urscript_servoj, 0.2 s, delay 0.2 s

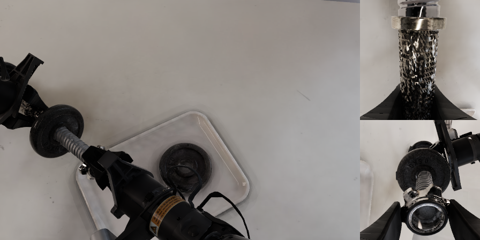R joints 47 112 -50 -1 -43 -94, 292 122 120, 54 79 -28, 10 27 96, 46. L joints 6 112 -73 -35 53 -29, 396 262 63, 16 -41 -90, 82 -46 35, 23. Camera 92 -18 647, 48 5 -88, 11 -99 0
servoj([0.8243, 1.9594, -0.8718, -0.0232, -0.7447, -1.6475]) # right
rq_move(138) # right
servoj([0.1038, 1.9552, -1.2685, -0.6057, 0.9298, -0.5073]) # left
rq_move(197) # left

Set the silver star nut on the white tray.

servoj([0.8256, 1.9291, -0.8274, -0.0084, -0.7678, -2.0837]) # right
rq_move(169) # right
servoj([0.1041, 1.9555, -1.2718, -0.6063, 0.9292, -0.5104]) # left
rq_move(255) # left
